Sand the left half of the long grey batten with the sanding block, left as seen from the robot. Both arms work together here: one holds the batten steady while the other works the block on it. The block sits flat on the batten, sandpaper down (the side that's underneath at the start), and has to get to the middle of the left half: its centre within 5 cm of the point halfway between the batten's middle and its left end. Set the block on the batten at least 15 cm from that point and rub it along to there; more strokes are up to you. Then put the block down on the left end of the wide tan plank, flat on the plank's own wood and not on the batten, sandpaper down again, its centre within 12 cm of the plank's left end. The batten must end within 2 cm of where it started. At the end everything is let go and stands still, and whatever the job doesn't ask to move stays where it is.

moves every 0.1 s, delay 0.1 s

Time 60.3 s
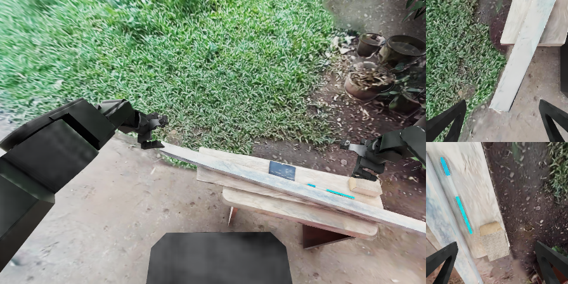C560 R633665318509599504544493590094e623572257 L449666348549587509503509400086e424570290

R515498499499500497500 L484504502498500506500e494503502
R505506499e503510498 L484509497498497503500e477514492
R502514502e499512502 L490513502502499498500e502511501
R512504497496496498500e504505505 L495510498498506502500e516505510
R513502496495496497500 L499509496495504503500
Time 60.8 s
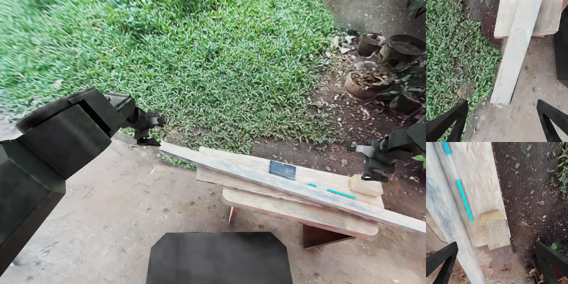C560 R637662316513599499540496591094e625569259 L445666346544590504500504400083e430566295

R510504503 L498503508501504502500
R505509502 L498506509
R502511502 L497510503
R502511502 L497511502
R511499498497496497500 L498500502499506502500
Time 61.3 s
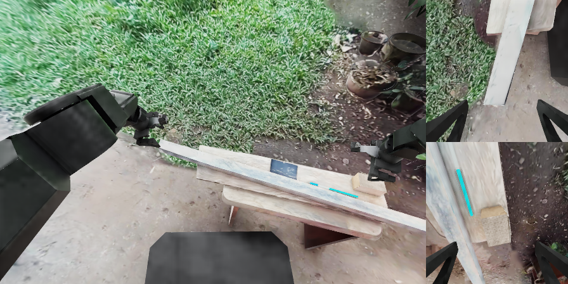C560 R639660316513599498539496592094e625567260 L445664347543590502497504400083e434564297

R511499498497496497500 L498500502499506502500e506503506
R510500502 L500501507
R505505502 L498505505
R502510502 L496510502
R510510498497497498500 L497502502498504501500
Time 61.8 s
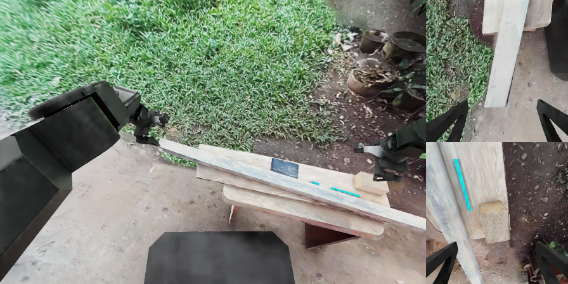C560 R642659315516599496536498593094e626565261 L446662348542591499490504401083e435563298

R510507498497497498500 L497502502498504501500
R508503501 L497505508
R505503501 L497509506
R507506500499499499500 L496505503500504502500
R506507500 L497506503500504502500
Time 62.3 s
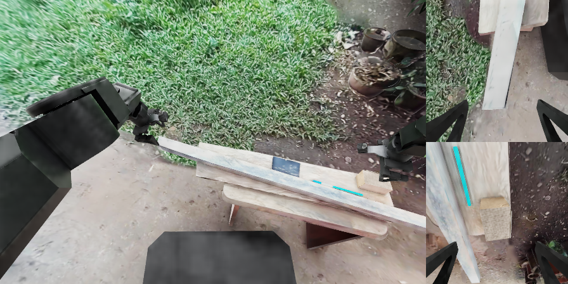C560 R644656314518598493533500594094e627563261 L446660347541591494486500401083e436562299

R505504501 L498506506
R509504499498498498500 L498500505500504501500
R507503501 L497501504499504501500e511503506
R506500501 L498504506
R507503501500499499500 L495504505500502502500
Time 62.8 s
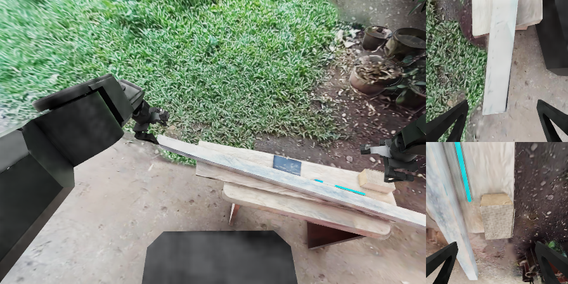C560 R646654313521597489530504595094e627562262 L448657348541591491479500402083e438561300

R506505502 L493508502499501503500
R504505501 L495509502
R506504501499499499500 L497505504500503501500
R505503501e503502504 L497505504
R507502502499499499500 L497503505501503502500
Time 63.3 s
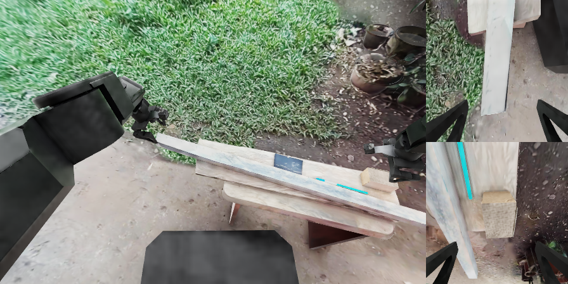C560 R647652312521597488529506596094e628560262 L447656347539591488476497403083e439560301

R509501500 L499504504
R509502498499499498500 L497501503499502502500
R506501500 L494502503
R506500501 L495502505
R504501502499499499500 L497500504500502501500e505501503
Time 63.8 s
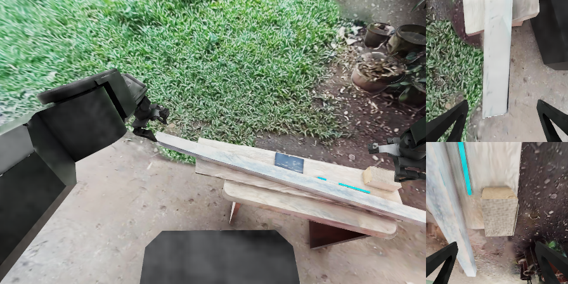C560 R650650311523597487527506596094e629558263 L447655348538592486473496404083e441559302

R502501502 L497502502e505502502
R506500502499499498500 L495501503500503503500
R504502502 L496501505
R506502500499498499500 L497500504499502502500
R504501502 L497501504
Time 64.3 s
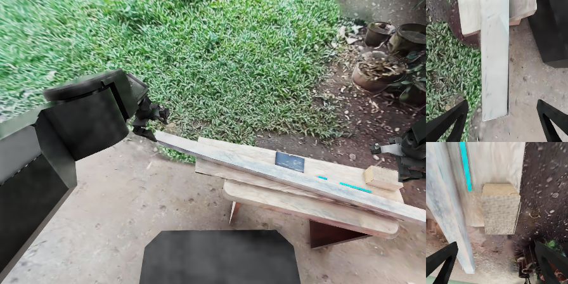C560 R651649311524596485526508596094e629557264 L448654347537591483470495405083e443559302

R505500503 L497502506
R502500503e500498503 L498502503
R501498503 L497500502
R504496502 L495499502
R504496502 L495499502
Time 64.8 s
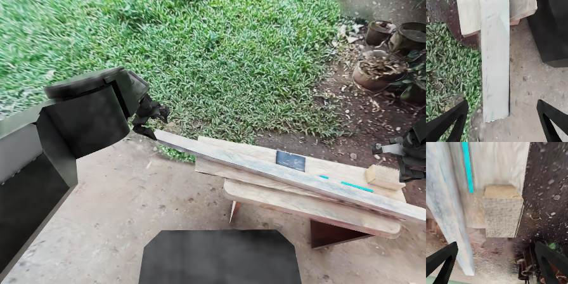C560 R651648310524596484525510596094e630555264 L448653348536592483469495405083e444558303

R503497503 L495499502
R502498503501500499496 L497498503
R502498502 L499498503
L500499502
hold
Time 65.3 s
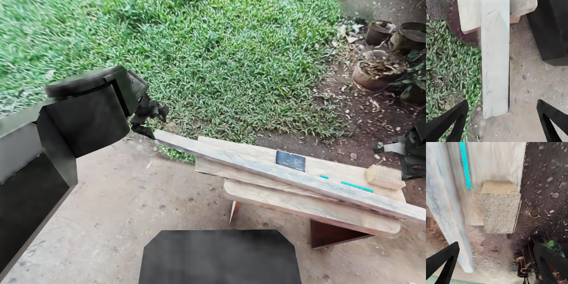C560 R652647311525596485524509597091e630555264 L447653348535592483469495405083e444558303

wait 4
R503509499 L500504500
R502509499 L500507500
R503507497 L500508501
R504513498 L500507501
R503512498e498507504 L500508502
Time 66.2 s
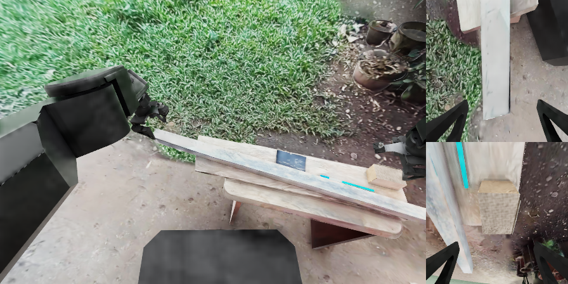C560 R652647312524596487524507597091e630554264 L447652348535592483469494405083e444557303

R504507496 L500508501
R506515498 L500508502
R507515499 L501510501
R504511496 L501510501
R500506499 L501512501
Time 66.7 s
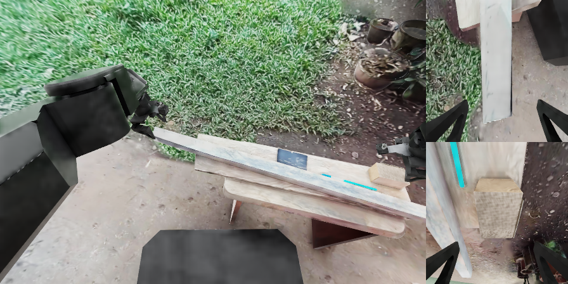C560 R655648310525596486525508597091e630553265 L447652348535592483469495405083e444557303

R501514500500501500500 L500509502
R502514501 L500509502
R503510498 L500510502
R501505500 L500511500e495511499
R500507501 L500511500e498509499
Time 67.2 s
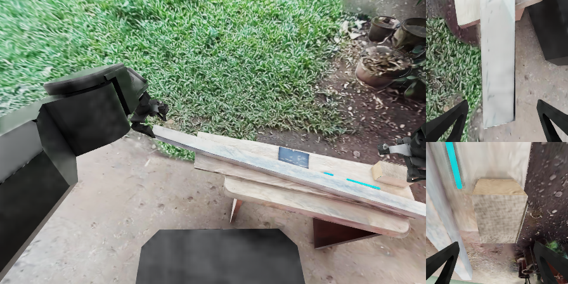C560 R656647310526595485525508596091e630552265 L446651349535592483469494405083e444557303

R502513501 L501507501
R501511501e497507506 L500508501
R503506499 L501509501
R502509500 L502509502
R505509500 L502512501
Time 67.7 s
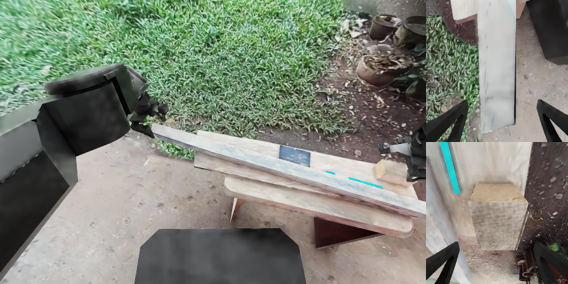C560 R656646310524596486526508596091e630552265 L446651349535592483469494405083e444557304

R505513497 L502511501
R504510498 L502511501
R505510497 L502512501
R505510499 L502511501
R504511500 L503511501
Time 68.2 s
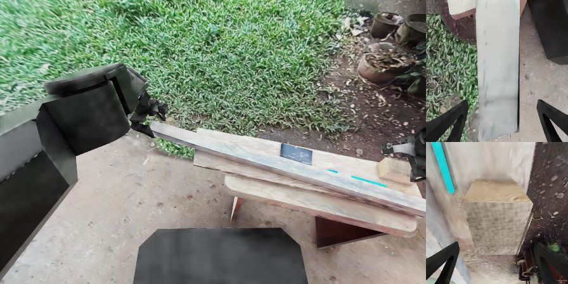C560 R657645310525596486526508596091e631551265 L446651349535592483469494405083e444557304

R503511499 L502510501
R504512498 L502510501e495510499
R505512497499501500500 L501510501e494510499
R505509497 L501508501
R504506499 L499505501
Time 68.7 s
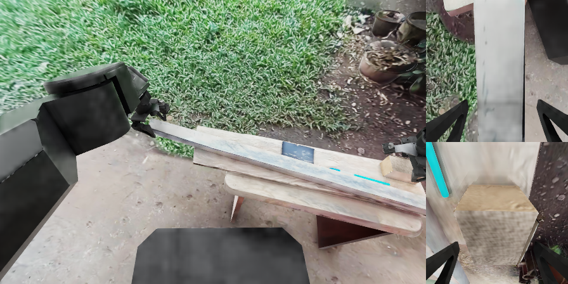C560 R658645309524596485526508596091e631550265 L447651349534592482468494405083e445556304

R502504499 L497503500
R502502500 L498502500
L498502500
hold
hold
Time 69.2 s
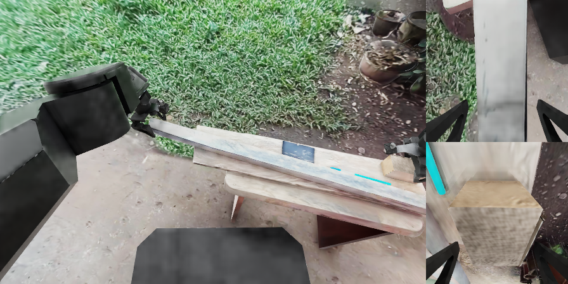C560 R659645309524596485526508596091e631550266 L447651349534592483468494405083e445556304

hold
hold
R498501501
R498502501
R498502501
R498501500
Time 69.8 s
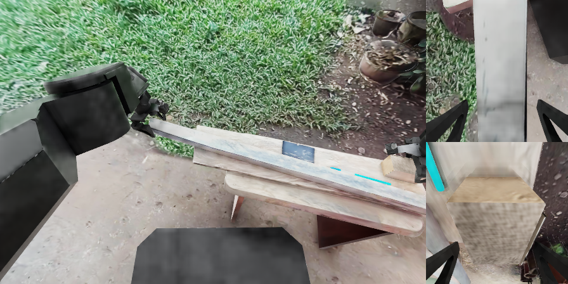C560 R659645309525596485527509596091e631550266 L447651349534592483468494405083e445556304

R500501500
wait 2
R500501500500500500495 L500501500500501500495
R500501500500500500495 L500501500500501500495
R500501500500500500490 L499501500500500500490
R500501500500500500490 L499502499500500500490
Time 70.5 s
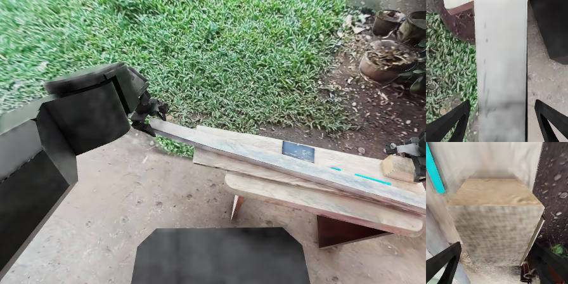C560 R659645309525596485526509596083e631550266 L447651349535592483468495405075e445556304

R500501500500500500490 L499501499500500500490
R500501500500500500490 L499501500500500500490
R500500500500500500490 L499501500500500500490
R500500500500500500490 L499501500500500500490
R500501500500500500490 L499501500500500500490
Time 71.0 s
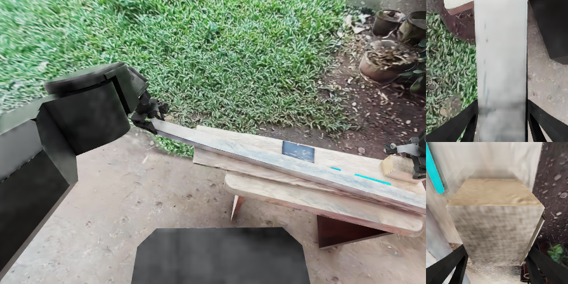C560 R659645309525596485526509596063e631550266 L447651349535592483468495405054e445556304

R500501500500500500490 L499501500500500500490
R500501500500500500490 L499501500500500501490
R500501500500500500495 L499501500500500500490
R500501500500500500495 L500500500500500500495
R500501499500500500495 L499501500500500500495
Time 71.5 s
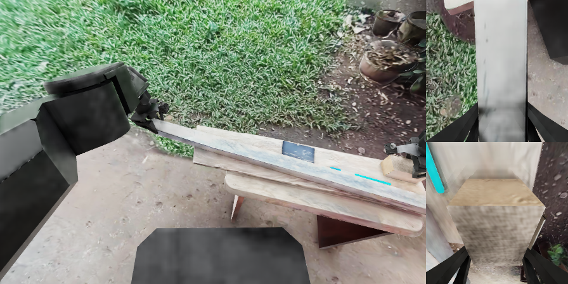C560 R659645309525596485526509596058e631550266 L447651349535592483468495405047e445556304

R500501500500500500505 L499501500500500500495
L499501500500500500505
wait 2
R500490500
R500479499
R497463502
R501449501
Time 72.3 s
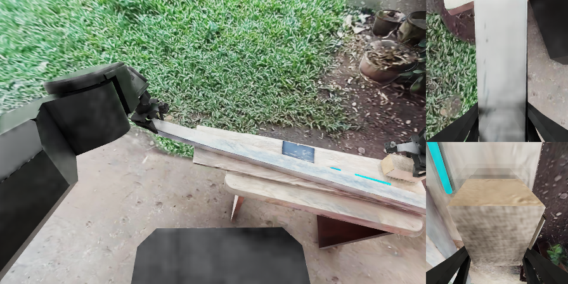C560 R657639309525595483526511596058e633549263 L447651349535592483468495405047e445556304

R489458504502500498500
R474472507502499498500
R473491503e504500491
R472501501500498500500e502499496
R470499500499499497500
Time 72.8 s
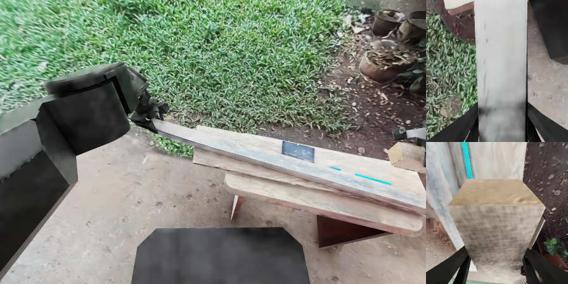C560 R648627310527595483528509596058e637545256 L447651349535592483468495405047e445556304

R467498501500498497500
R477502497499498499500
R474503497499498499500
R468502499499499498500
R459504498498497498500
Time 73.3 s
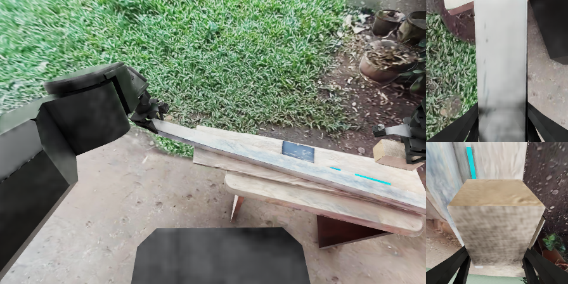C560 R636625312532593484530506595058e637546257 L447651349535592483468495405047e445556304

R469505498499497500500e498497508
R468505499499496500500e498494511
R469498501499498497500
R462495506501498498500
R470499504
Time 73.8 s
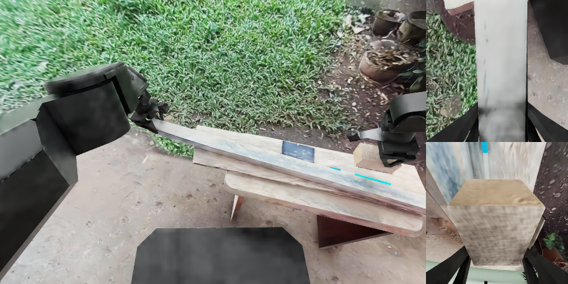C560 R621626310537591482531506595058e635547261 L447651349535592483468495405047e445556304

R466501503500497501500e494497516
R467499502499499498500e493495519
R462497504499497497500
R469500503
R468500502499496500500
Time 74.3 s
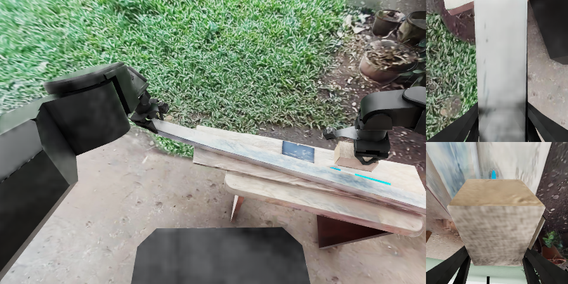C560 R607627311539590482530506595058e631546268 L447651349535592483468495405047e445556304

R467499501499499498500e487487527
R463497503500498497500
R469498502500496500500
R470500499499496500500
R469500499498499498500e480489528
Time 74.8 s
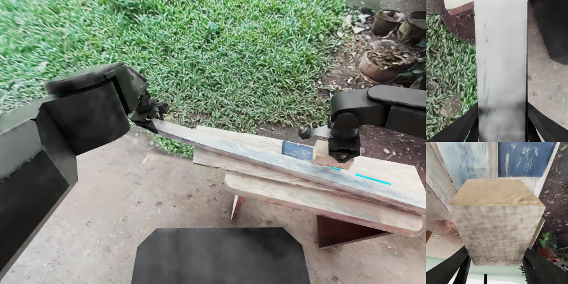C560 R591628312542589481531506595058e623543281 L447651349535592483468495405047e445556304

R463498503499498498500e473486535
R469497504500496499500
R472500500500497502500
R470503498500501504500
R466504498500500505500e481496518
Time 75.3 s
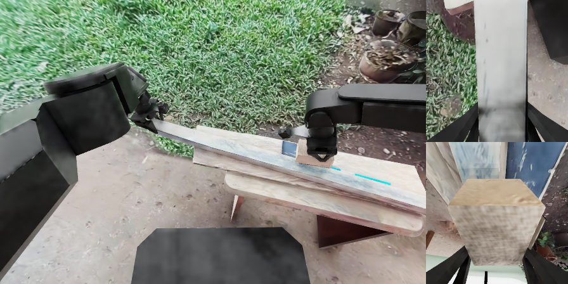C560 R578627314543589482531504595058e614540291 L447651349535592483468495405047e445556304

R460505499502498509500e481493518
R467502500503497509500
R473502501503500510500
R485501499501500506500
R489506497500500504500e492493508
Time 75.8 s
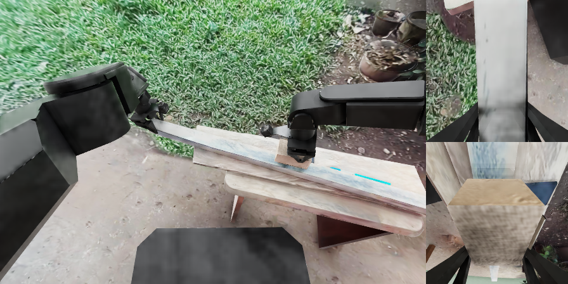C560 R564629314531594486530504595058e608539295 L447651349535592483468495405047e445556304

R488510497500500505500e489493510
R492508498
R496507500
R499508501
R500509499
